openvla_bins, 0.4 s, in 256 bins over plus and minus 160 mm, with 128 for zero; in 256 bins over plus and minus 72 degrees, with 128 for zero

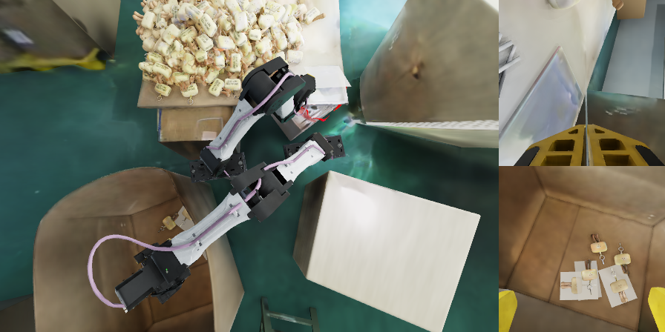R -279 322 589, -49 51 71, -61 -78 15, 93. L 247 -357 815, 47 -75 47, 17 -44 -88, 1. Camera 866, -8 -13 -99

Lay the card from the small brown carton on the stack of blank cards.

128 128 128 128 128 128 255 129 130 144 128 128 128 0
